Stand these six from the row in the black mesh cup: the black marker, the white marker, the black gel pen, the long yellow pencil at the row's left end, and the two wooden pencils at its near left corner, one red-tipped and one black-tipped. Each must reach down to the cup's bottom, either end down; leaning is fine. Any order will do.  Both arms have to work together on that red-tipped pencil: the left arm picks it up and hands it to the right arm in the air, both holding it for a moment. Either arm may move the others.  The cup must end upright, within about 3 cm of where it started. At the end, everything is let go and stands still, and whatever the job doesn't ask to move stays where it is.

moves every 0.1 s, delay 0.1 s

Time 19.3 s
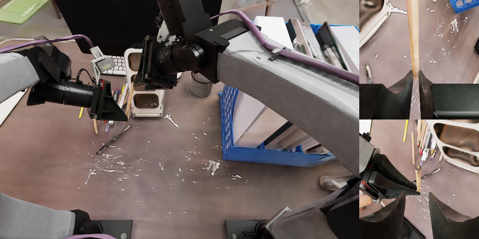C562 R479588321432563539573564524032 L468608308581556516552442437008

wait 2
R494506504
R487512508
R483516511
R483516512
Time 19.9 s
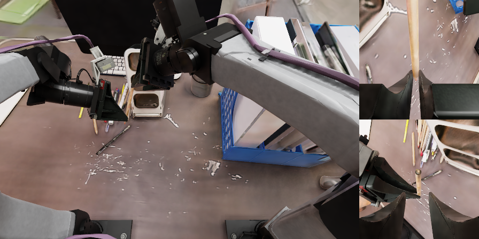C562 R476592322432563537573564524032 L468608308581556516552442437008

R485508513
R487501514504502501500
R491494512504503502500
R496491510504503501500
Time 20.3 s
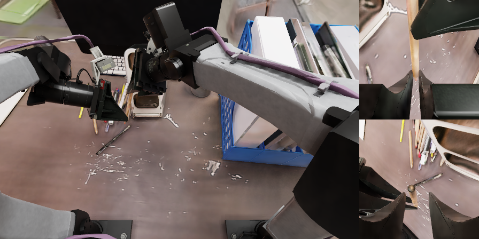C562 R472598324432564535572565524032 L468608308581556516552442437008

R499490509504503501468
R499489509504502500468
R500490509504502500486
R500490509503502500493
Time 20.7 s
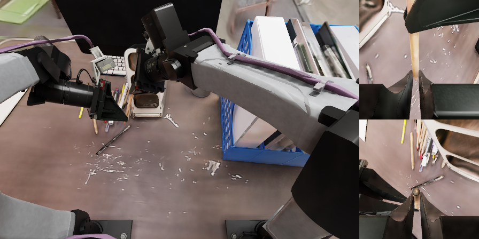C562 R471598324431563536572565524007 L467608308581556516552443437008

R500491508503502500493
R501491508503502501493
R501491507503502501493
R500492506503502501493
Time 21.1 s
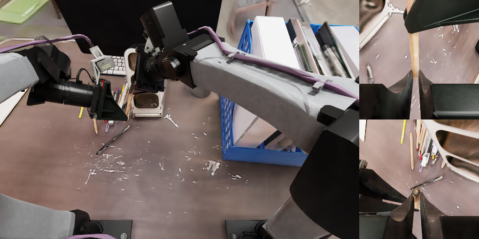C562 R471597324432564536573564524007 L467608308581556516552443437008

R499492505503502501493
R499493504
R499493503
R500494503
